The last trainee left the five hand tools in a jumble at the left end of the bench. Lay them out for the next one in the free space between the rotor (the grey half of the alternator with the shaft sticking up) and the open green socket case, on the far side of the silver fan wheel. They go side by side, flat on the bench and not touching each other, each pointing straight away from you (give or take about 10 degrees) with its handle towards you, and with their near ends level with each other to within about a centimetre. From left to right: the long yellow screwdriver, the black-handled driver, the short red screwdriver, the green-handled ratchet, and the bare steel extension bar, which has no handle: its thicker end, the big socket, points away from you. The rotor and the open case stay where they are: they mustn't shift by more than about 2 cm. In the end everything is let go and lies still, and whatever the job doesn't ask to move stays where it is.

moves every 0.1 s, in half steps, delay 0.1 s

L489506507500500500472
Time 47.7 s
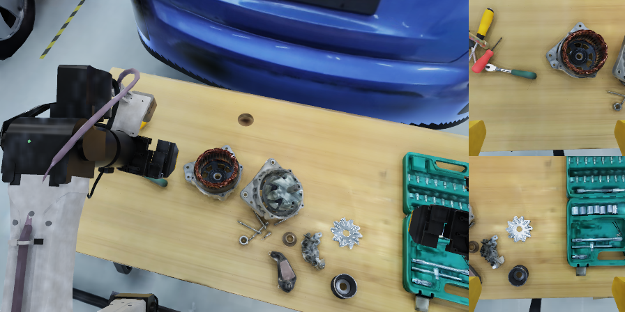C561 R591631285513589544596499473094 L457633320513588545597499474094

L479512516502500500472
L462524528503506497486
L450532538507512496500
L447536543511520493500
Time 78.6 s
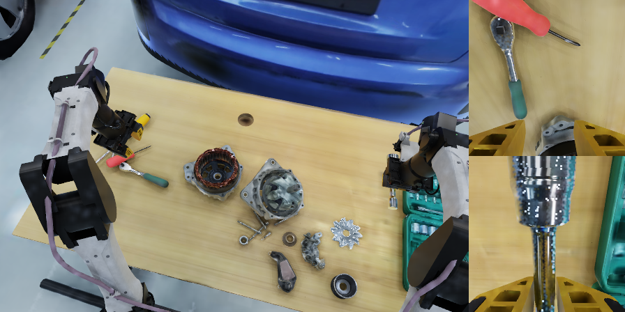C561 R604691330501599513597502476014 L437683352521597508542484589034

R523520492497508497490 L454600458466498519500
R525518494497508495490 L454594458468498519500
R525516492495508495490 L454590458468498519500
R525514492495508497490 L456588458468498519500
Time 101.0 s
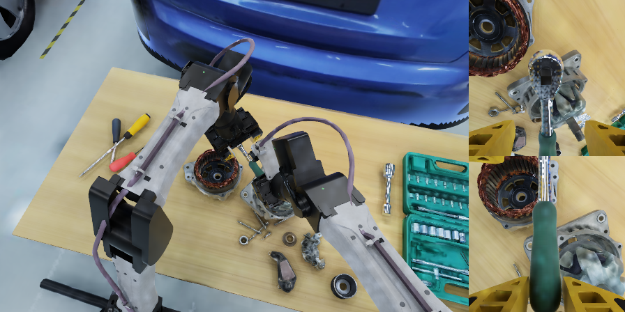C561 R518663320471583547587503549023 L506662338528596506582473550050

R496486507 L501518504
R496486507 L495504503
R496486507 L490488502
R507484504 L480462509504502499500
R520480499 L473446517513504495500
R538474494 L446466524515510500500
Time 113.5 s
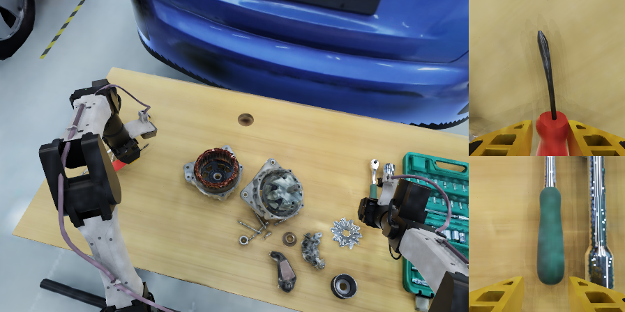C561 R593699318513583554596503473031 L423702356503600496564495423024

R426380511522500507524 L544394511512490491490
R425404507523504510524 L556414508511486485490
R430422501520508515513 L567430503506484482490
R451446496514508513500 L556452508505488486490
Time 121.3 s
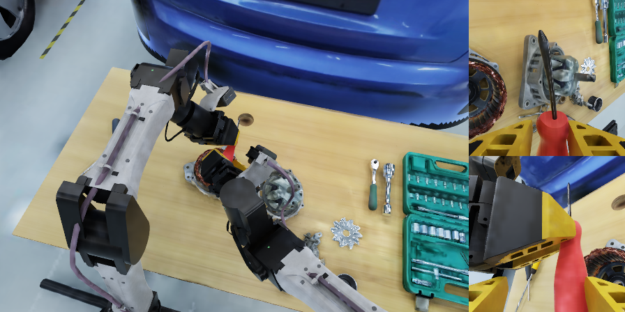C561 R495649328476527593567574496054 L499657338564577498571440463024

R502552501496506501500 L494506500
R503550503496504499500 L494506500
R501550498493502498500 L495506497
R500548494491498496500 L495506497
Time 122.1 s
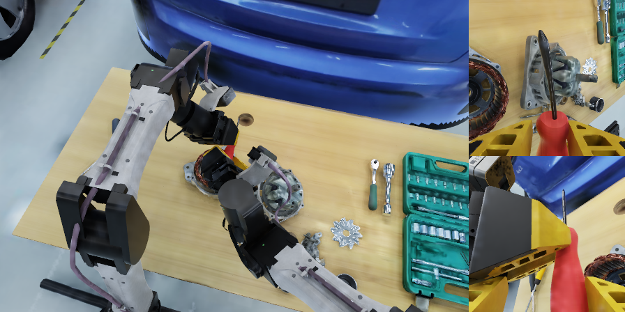C561 R496650331480523595563578495054 L499657339563577498572441463024

R501546489490498494500 L497504497
R504544491490498494500 L497504497
R504544491490498494500 L497504497
R504544491490498492500 L497504497
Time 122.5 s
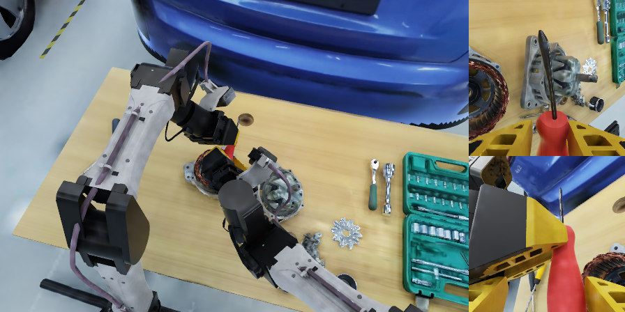C561 R496651331480523595562578494054 L499657339563577498572441463024

R504544491492496492460 L497504497
R502544491492496492460 L495502497
R496536491492494494466 L497502497
R489524488495492497485 L503504495
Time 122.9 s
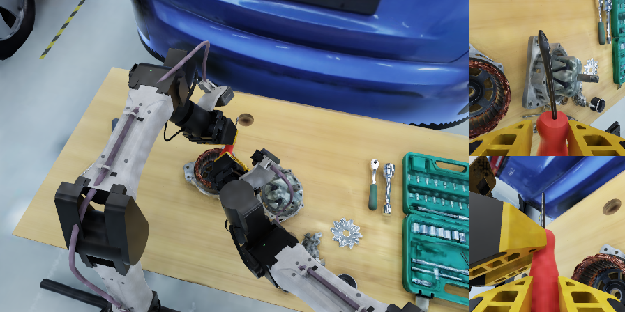C561 R498653331483525595563577491015 L498657339563578499572441464024

R489524488495492497486 L503504495
R489524488495492497487 L503502495
R489524488495492497488 L505502495
R489524488495492497490 L505500495
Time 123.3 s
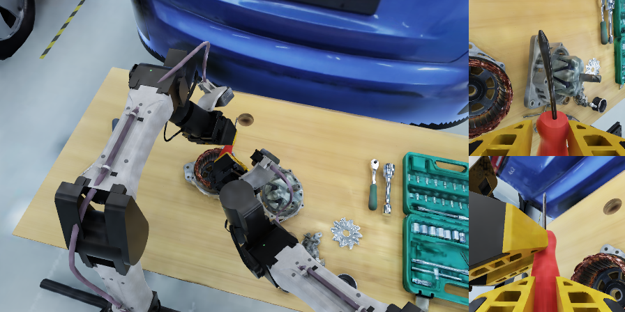C561 R498653331483525595563577491013 L498658339562578499573442464024

R489524488495492497490 L505500495
R489524490495492497490 L507500494
R491524490495492497490 L507500494
R487522489493492498500 L511496493497502495490
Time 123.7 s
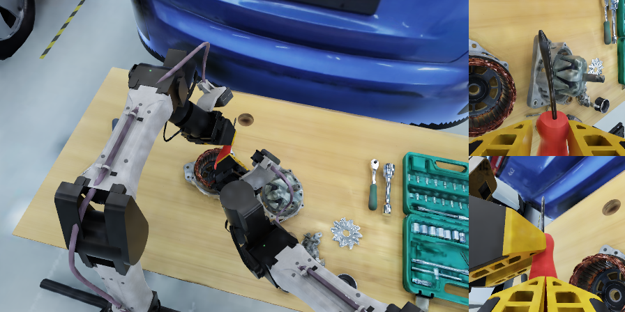C561 R498654331483525595563577491000 L497658339561579500574443464024

R487522491493492498500 L511496493499502494490
R487520491495492497500 L511496493499502494490
R487520491495492497500 L511496493497502495490
R487520491495492497500 L511494495499502494490
R487520491495492497500 L511494495499502494490
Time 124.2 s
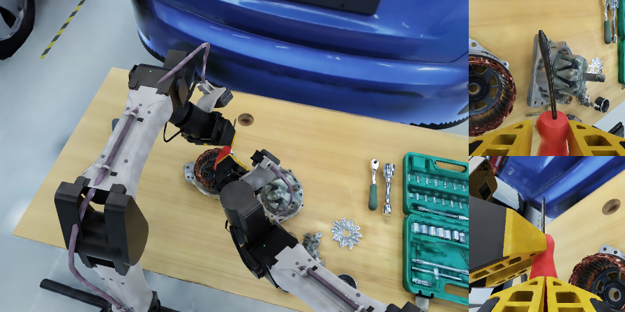C561 R498654331483525595564577491000 L497658339561579499574443464024

R487520491495492497500 L511494495499502494490
R487520491495492497500 L511494495499502494490
R489518490496492499500 L511494495499502494490
R490518492496492499500 L511492495499502494490
R490516492495494497500 L512490497498502492490
R490514492495494497500 L512490497498502492490
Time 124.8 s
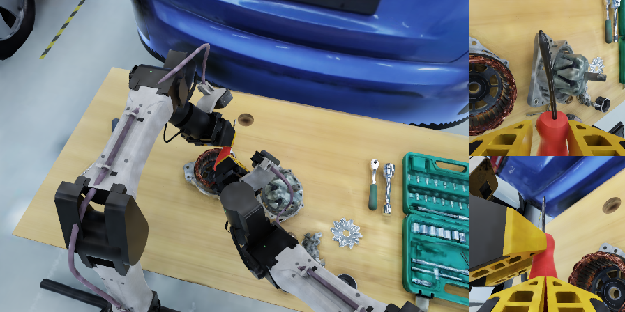C561 R498654330482525595563577492000 L497659339561580499574443464024

R490514492495494497500 L512490497498502492490
R490514492495494497540 L512490497498502492490
R490514492495494497540 L512490497499502494490
R495514495495496497537 L510492498
R509504504500504498515 L499498504
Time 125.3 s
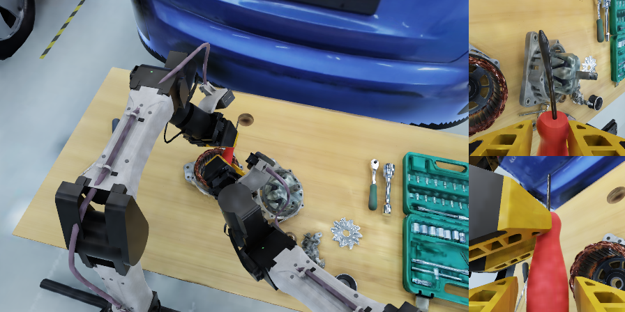C561 R495656329477528593564576493043 L499658337564577497571439465024

R518496508502508500508 L492502508503498505490
R518494508502510500500 L490504509504498507490
R521494509502510500500 L488504511504498507490
R521492509504510499500 L488506509504498509490
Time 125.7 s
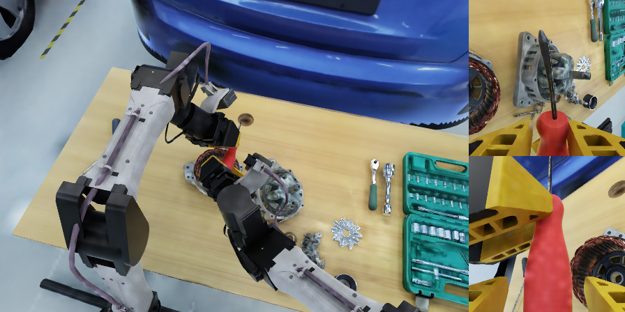C561 R494657328475529593564576494054 L500657337566575496569437465024

R523490500504510499500 L487506512504498509490
R524488490504510499500 L487506512504498509490
R526480481504510499500 L487506512504498509490
R527464478507512502500 L487506512504498509490
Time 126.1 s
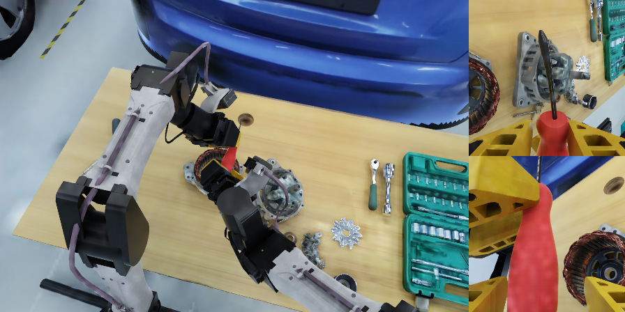C561 R494660327475531592566575493054 L500657337566575496569437465024

R530448480509512504500 L487506512504498509490
R533444485512514505500 L487506512506498509490
R532450490510516506500 L488508509504498509490
R533458492509516504500 L489508507504498507490
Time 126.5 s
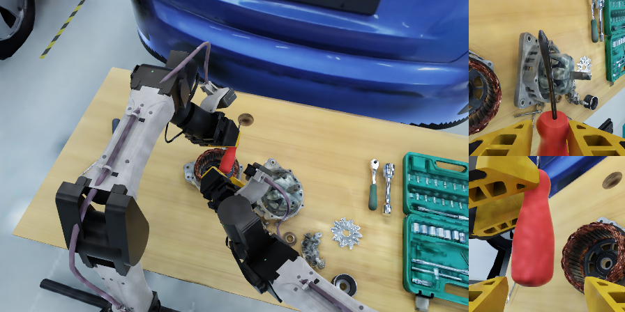C561 R494659323473532591566575493054 L500657337565576496570438464024

R533458492509516504500 L491506506503498505490
R534456489509516504500 L491504506
R533456493510516506500 L491504506
R531458498510516506500 L491504506
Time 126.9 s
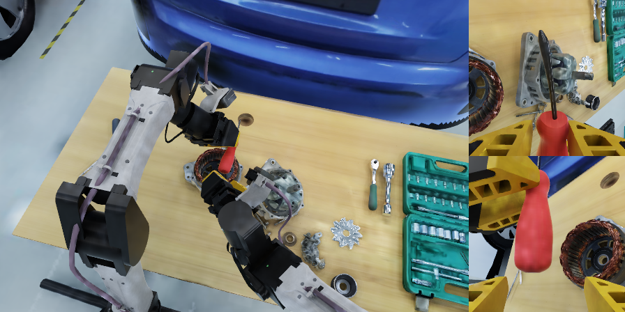C561 R495659320474532591567574494054 L500657337565576497570439464024

R530462503508516506500 L491504506
R528462505508516506500 L491504506
R528462505508514506500 L493504506
R528460505509514504500 L497502503
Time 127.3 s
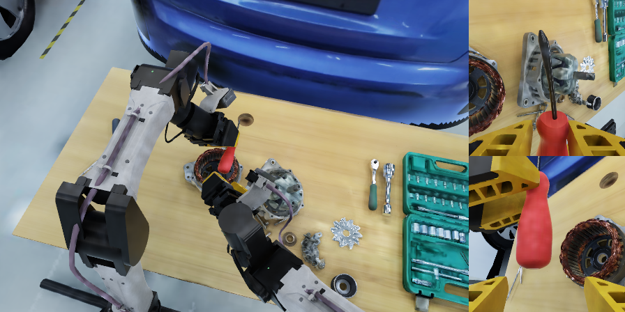C561 R495658319474532591567574493054 L499657338564577497571440464024

R528460505509514504500 L499502502
R528460505510514506500
R528460505509514504500
R528460505509514504500
R529460507510514506500
R529460507510514506500
R528460505509514504500
R527460508510514506500
R527460508510514506500
R529460507510514506500
R529460507510514506500
R529460507510514506500
R527460508510514506500
R527458508510514506500
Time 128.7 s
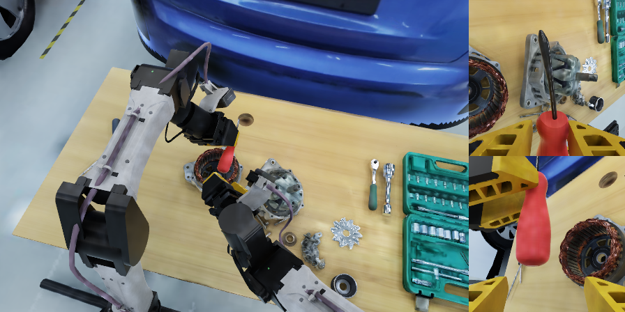C561 R495658319474532591567574493054 L499657338563577498572440464024

R524464506507514504500
R522470507507512504500
R520472507507512504500
R520472507507512504500
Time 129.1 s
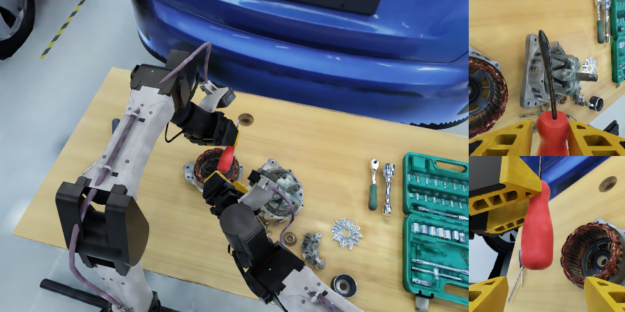C561 R496657319475531592566575493054 L499657338563577498572440464024

R520472507507510504500
R520472507507510504500
R518472506505510505500
R514476515503508503500
R508480525500504502500
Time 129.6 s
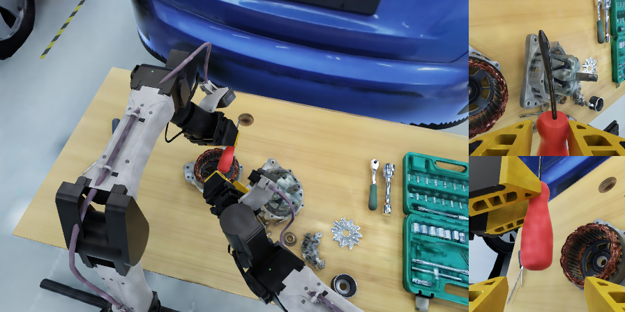C561 R496657319476531592567574492054 L499657338563577498572440464024

R501480535498500500500
R495476543499498502500
R495478545500498500500
R498480533
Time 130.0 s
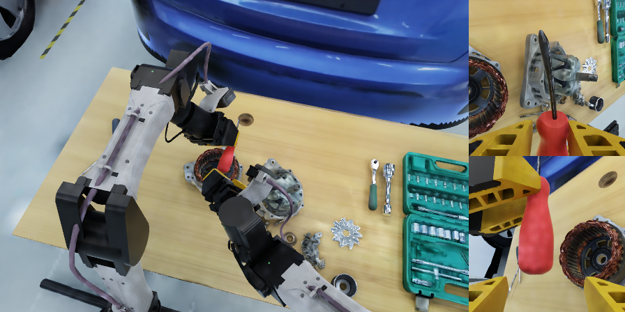C561 R495658321473535590567574492054 L499657338563577498572440464024

R500480531502500500500
R500480533
R502480539501502498500
R503482534
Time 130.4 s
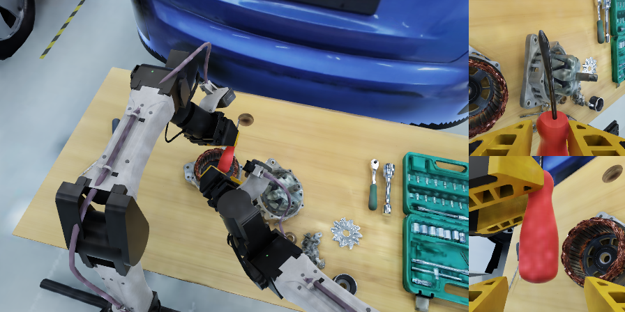C561 R493659323471537588568573492054 L499657338563577498572440464024

R505478534504502499500
R504478532504502499500
R506478530
R507478527506504499500
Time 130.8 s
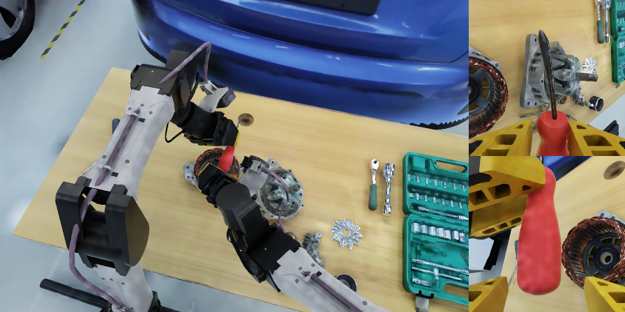C561 R492660325469539587568573492054 L499657338563577498572440464024

R508476525506504499500
R511476526506506499500
R511476526506506499500
R511476526506506500500
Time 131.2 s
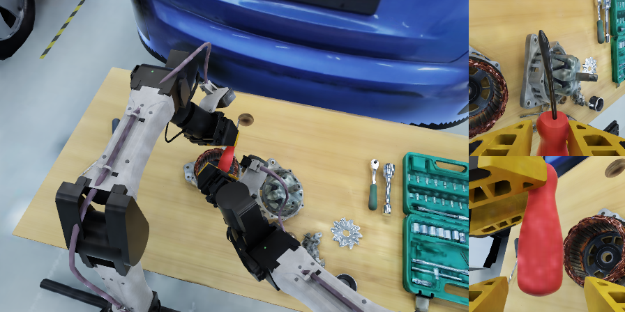C561 R492660325469539586569572492054 L499657338563577498572440464024

R510476524506506500500
R512478524506508499500
R512476524506508499500
R512476524506508499500
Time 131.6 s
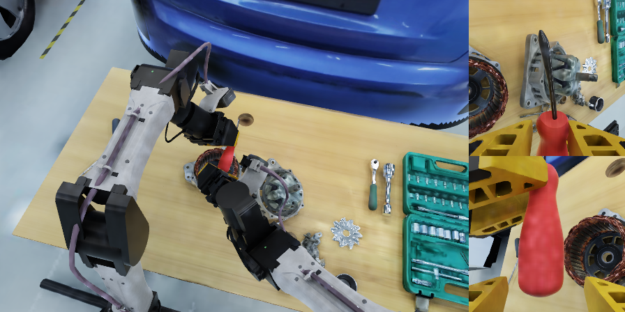C561 R492660325468539586569572492054 L499657338563577498572440464024

R511474526508508500500
R511474526508508500500
R511474526508508500500
R511474526508508500500
R511474526508508500500
R513474526508508500500
R511474526508508500500
R512476522506508500500
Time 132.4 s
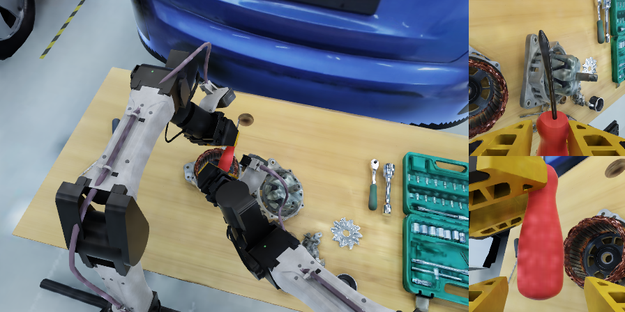C561 R492660325469539586569572492054 L499657338563577498572440464024

R511480520506506500500
R511480518506506500500
R511482518506506499500
R510482516506506499500
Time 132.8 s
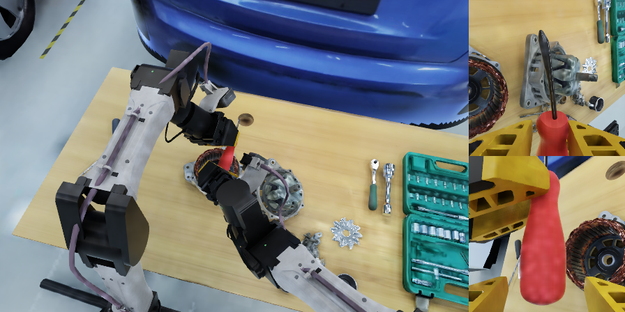C561 R492659326469539587569572492054 L499657338563577498572440464024

R510482516506506499500
R510482516506506500500
R510482516506506500500
R516476521508510498500
R521474524508514498500
R523470527510516498500
R525470526510516498500
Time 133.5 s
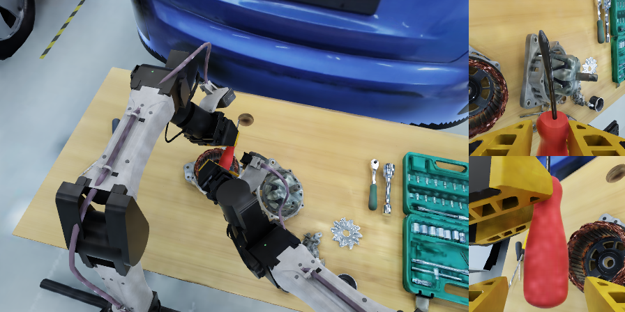C561 R493658326470538588569572492054 L499658338563577498572440464024

R523476525507514496500
R520478522508512498500
R515480519506510499500
R515484517506510499500
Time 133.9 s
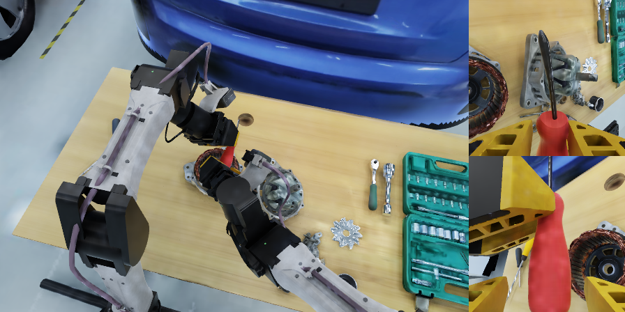C561 R494657327473537589569572491054 L499658338563577498572440464024

R515484517506508499500
R515484517506508499500
R513484517504508499500
R513484517504508499500
R513484517506508499500
R515484517504508499500
R514486515504508499500
R514484515504508499500
R515484517504508499500
R514484515504508499500
R515484517504508499500
R512484515504508499500
R514484515504508499500
R515484517504508499500
R514484515504508499500
R512484515504508499500
R514484515504508499500
R514484515504508499500
R514486515504508499500
R514486515504508499500
R514486515504508499500
R512486515504508499460
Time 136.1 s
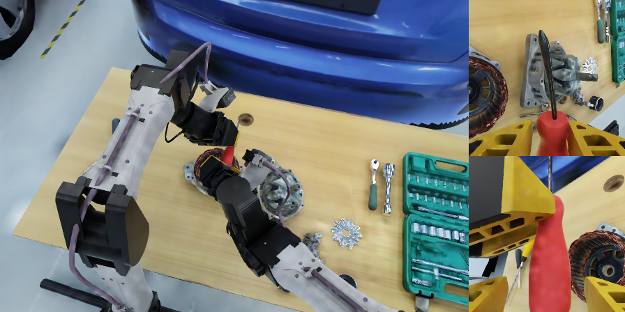C561 R494656328473536589569572491054 L499658338563577498572440464024

R514486515504508499460
R512488513504506499467
R507482513506504500480
R507482513506504500480
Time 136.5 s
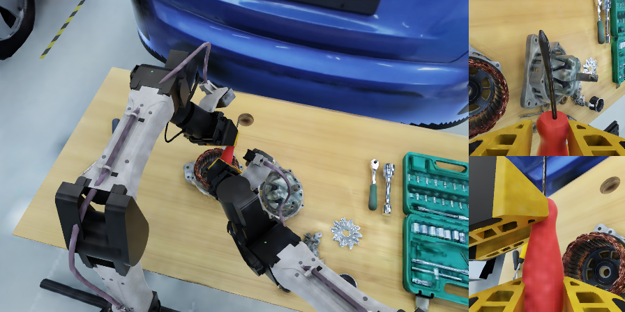C561 R495657328475537589569571490021 L499658338563577498572440464024

R507482513506504500480
R507482513506504500490
R507482513504504501490
R507482511504504501490
R507482511504504501490
R507482511504504501490
R507482511504504501490
R507482511504504501490
R507482511504504501490
R506484509504504501490
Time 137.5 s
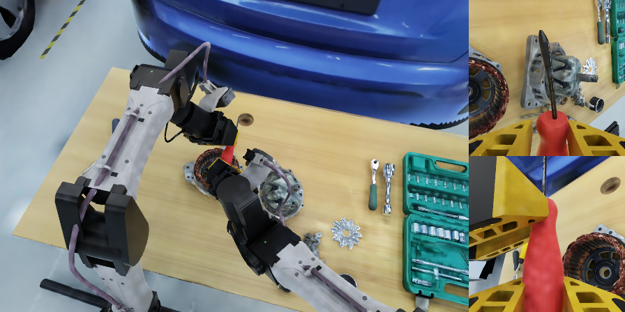C561 R495657328475537589570571490021 L499657339564577499572440464024

R506484509504504501490
R506484507504504501490
R506484507504504501490
R506484507504504501490 L500502498499500502532
R506486507502504501490 L500502498499500502532
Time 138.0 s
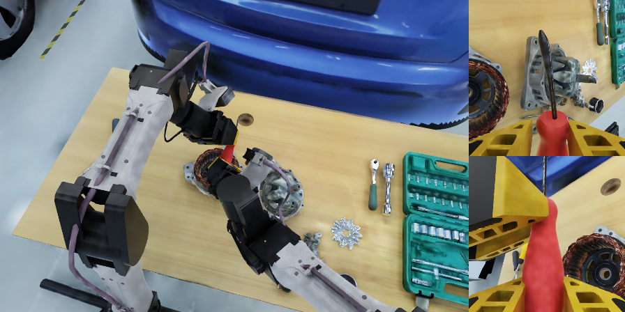C561 R495656329475536590570571491021 L499657339564577499571440464030

R505488505 L500502500500500502524
R496508491
R492516486
R490516486
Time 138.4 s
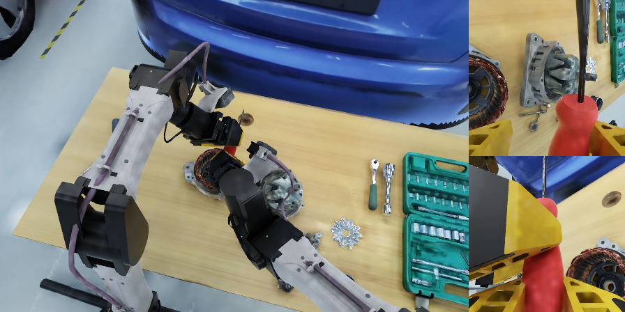C561 R497653331478533592569572490021 L499657338564577498572440465054

R490516486 L490490502
R490516486 L480478503
R504514476 L461458508508502500500
R516514465 L444438523521502495500
R516514467 L453454527521502495500
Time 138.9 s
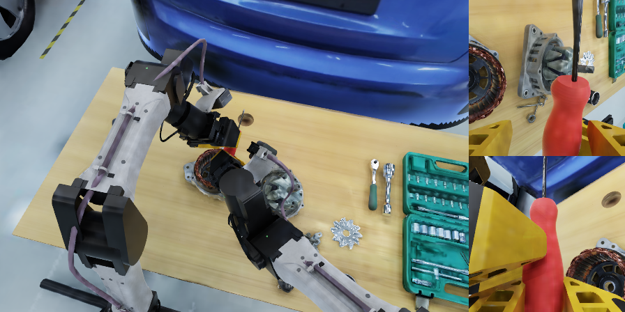C561 R497653331478534592569572490021 L496654336563578496572440466054

R534512462 L451474535520504499500
R547512459495496497490 L447484543519506503500
R556514454495496495490 L435492554520504507500
R564512459491494490490 L428518564518504512494
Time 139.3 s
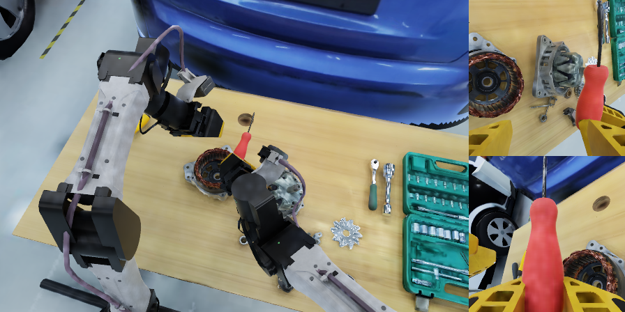C561 R503652329480533592569572489021 L487649341563578504572443461054

R573518463485492483490 L428536564515504517494
R578522465483492482490 L428542566516504521500
R576522468482490480490 L428542566518504522500
R573524471482488480490 L429542568520504522500
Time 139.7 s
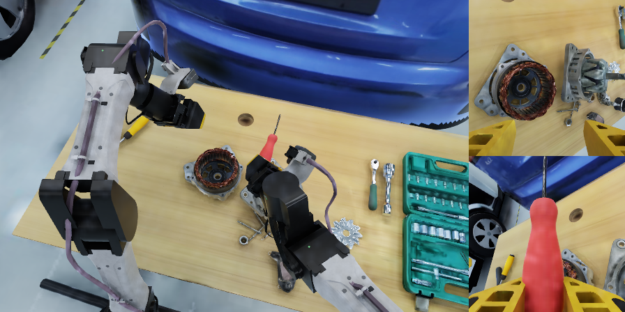C561 R518651327485540591574565484021 L477653349558581509576451458049

R572526473482488478490 L427544568520504522500
R541524475488486485490 L445534549513504517500
R540522477488486487490 L445536549513502517500
R548524477485488483490 L442536556515502519500
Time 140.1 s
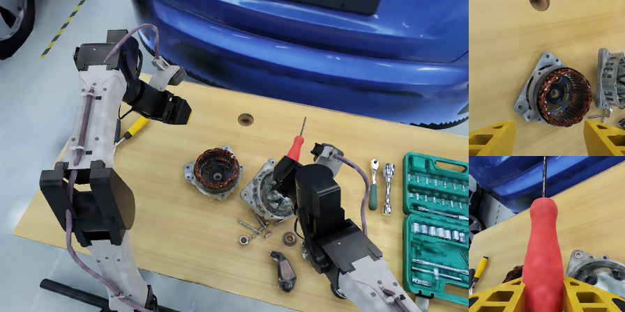C561 R531652326491547588580556479021 L468659357550585515580461454049

R566526477482490480490 L432542565518502520500
R539514482491488488490 L445536549510502516500
R535506485493488487490 L444538547510502516500
R544508485490488486490 L440538555513502519500
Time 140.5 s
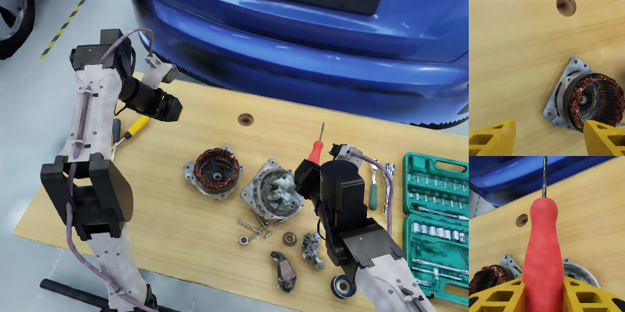C561 R544656325496555583586545475021 L460664365544588521582471451049

R562514486489490482490 L430542564516502521500
R538502488495490489490 L442538548510500516500
R532508490493488487490 L442540546510502516500
R541514490490486486490 L439538553513502519500
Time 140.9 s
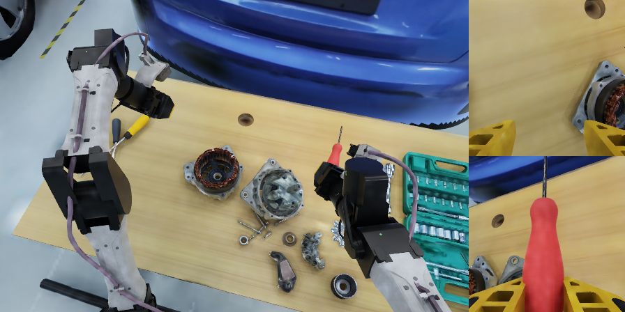C561 R555658325502560580589535472021 L453668371538589527584480449049

R560520491489490482490 L429546562514502521500
R535520491491490488490 L442540546508500516500
R531532492488488487490 L441544544508500516500
R535544493484488486490 L439544551513500519500
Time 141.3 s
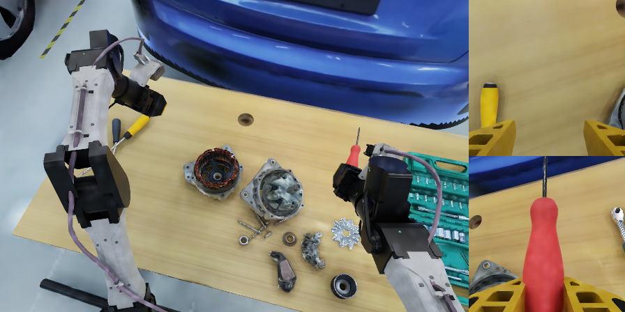C561 R565659325508562578592526470021 L446673378531590532585489448049

R554554494481490484490 L431550559516500521500
R531542494485490489490 L444544539508500516500
R525548494487490489490 L445554535504500515500
R523558494488490487490 L443558542506502515500
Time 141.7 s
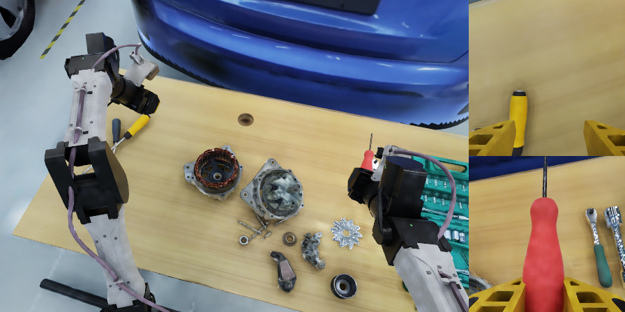C561 R576665324514566574594514469021 L438679386524589539585500448049

R535576493485492483490 L436566549508500516500
R527602485480492487490 L442574538503500514500
R514616476479494489490 L455568524498500509500
R506614474480494493490 L468558519496500507500
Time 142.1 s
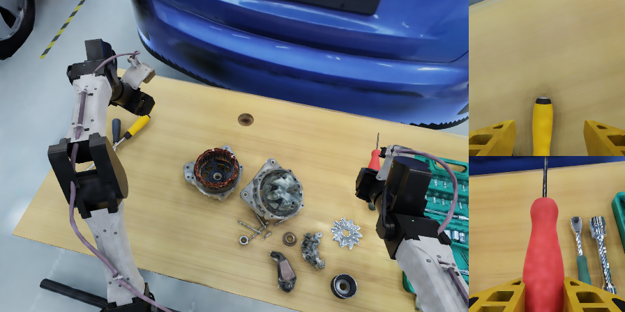C561 R582671327519565573595506470021 L432687391520589541585506448049

R497584472483496498490 L475538517
R493574473486496502490 L479528514499500504500
R487568474488496503490 L480522511499500502500
R487574474486496503490 L480522511
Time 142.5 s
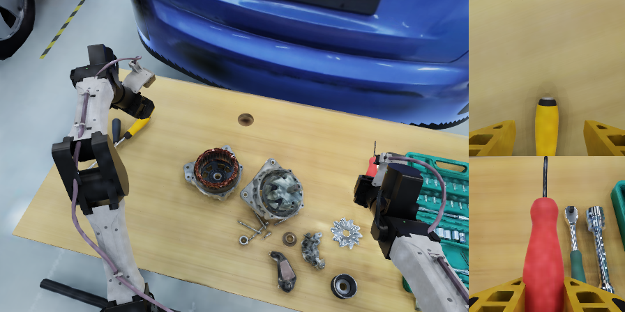C561 R584678327521566572596501471021 L431692392519590540585505447049

R486576471485498506490 L481528507494500501500
R486566471489498505490 L483528504494500501500
R484560471489498505490 L481528507
R484560471489498505490 L483528504
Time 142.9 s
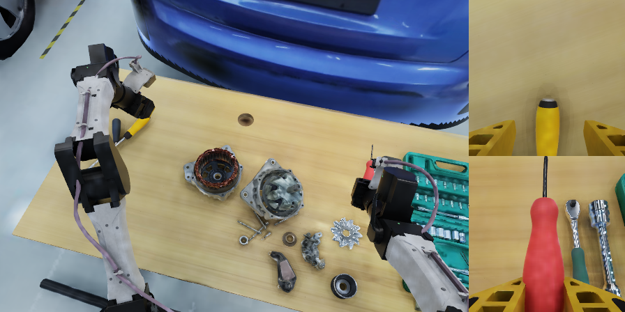C561 R585683327521567571596501471021 L431693392519590538585504447049

R484560471487498505490 L483530506
R484562471487498505490 L483534504
R484556471489498505490 L484536500
R484550471489498505490 L485538498
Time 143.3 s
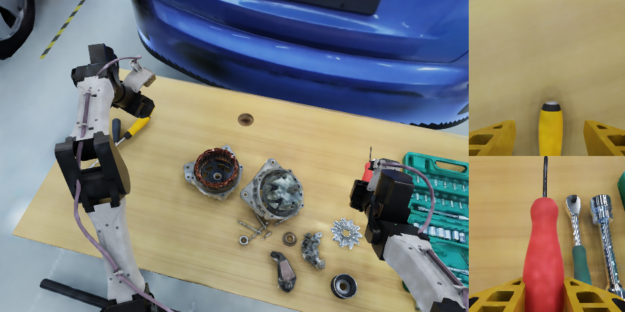C561 R585686327521567571596501471021 L430693393519590539585505447049

R482544470489498505490 L484534496
R482542472489496505490 L485534498
R482542472489496507490 L485534498
R482540472489496507490 L485534498
R482542472489496507490 L485534498
R480542472489496507490 L485534498
R480542472489496507490 L485534498
R480542472489496507490 L484534496
R480542472489496507490 L485534498
R480542472489496507490 L484534496
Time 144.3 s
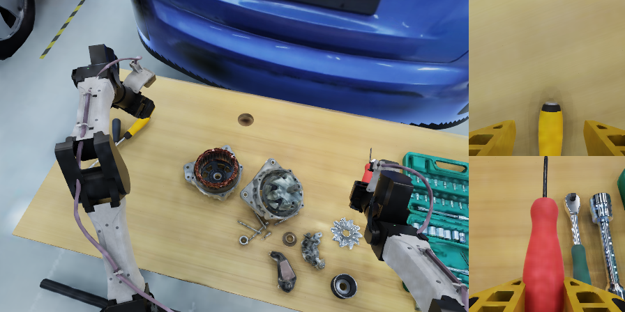C561 R585688327521567571596500471021 L430693393519590539585505447049

R482532478491498506490 L485532498
R487518489495498505490 L485532498
R491506496 L485532498
R491506496 L485532498
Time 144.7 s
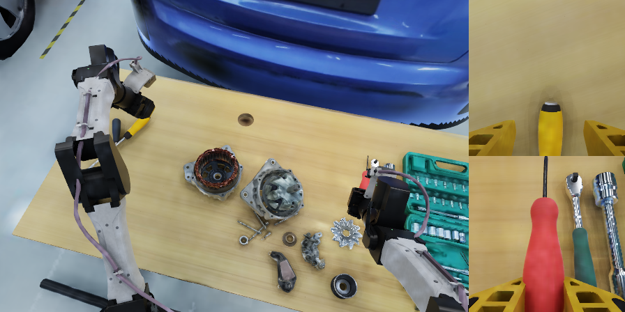C561 R584691324521570568596500471021 L430694393519590539585505447049

R491506496 L485532498
R493506496 L485532498
R493506496 L485532498
R491506496 L485528498
R491506496 L489520499
R491506496 L494506501
